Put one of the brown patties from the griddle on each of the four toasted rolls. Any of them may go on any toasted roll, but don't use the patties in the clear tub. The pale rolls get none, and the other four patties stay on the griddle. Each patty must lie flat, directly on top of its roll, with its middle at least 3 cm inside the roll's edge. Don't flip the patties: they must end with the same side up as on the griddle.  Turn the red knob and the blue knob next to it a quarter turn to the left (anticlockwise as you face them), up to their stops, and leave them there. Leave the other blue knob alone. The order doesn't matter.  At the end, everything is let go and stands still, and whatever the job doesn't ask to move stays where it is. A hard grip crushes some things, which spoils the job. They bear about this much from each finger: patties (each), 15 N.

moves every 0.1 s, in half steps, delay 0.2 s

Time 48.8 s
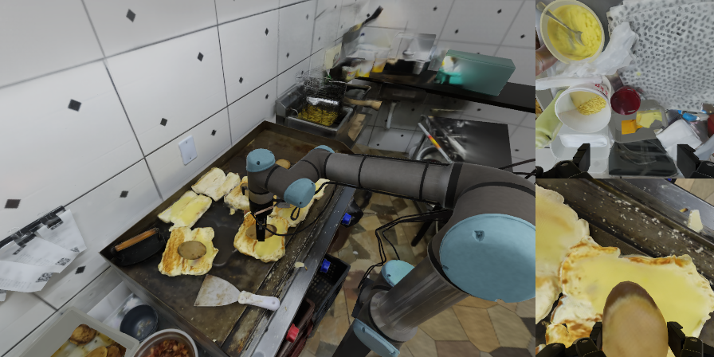C541 R496678381499600500497500400068 L373622162457586527449501414087

hold
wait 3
R500498500500500500509
R500498500500500500509
R500498500500500500509
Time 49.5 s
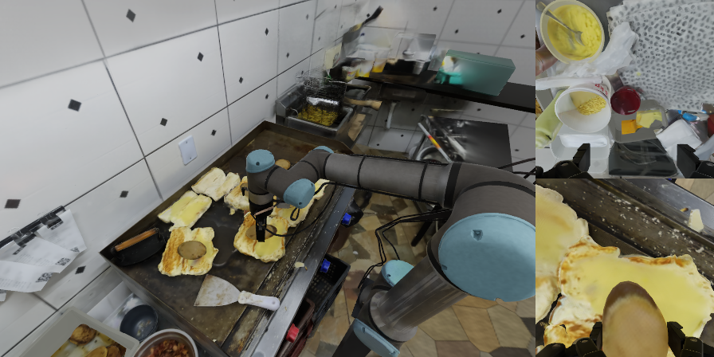C541 R496679381500600500497500400068 L373622162457586527449501414087

R500498500500500500509
hold
hold
hold
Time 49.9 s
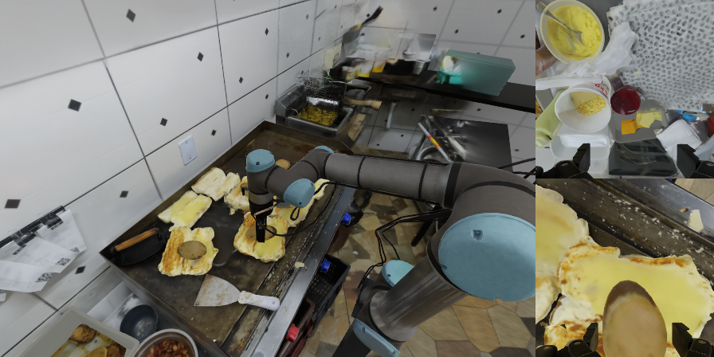C541 R496679381500600500497500400077 L373622162457586527449501414087

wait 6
R500488500
R500474500
R512454500496504500482
R522436498494506502482
R559446495483518504482
R590460492474526505490
